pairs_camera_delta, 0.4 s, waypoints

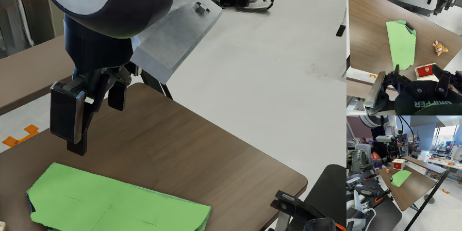R -91 16 540, -14 74 65, -39 56 -73, 88. Camera 559, 0 -79 -61

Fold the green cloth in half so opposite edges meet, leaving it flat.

position x=+1 y=+1 z=+1 rotation rx=-1.0 ry=+0.7 rz=-1.1
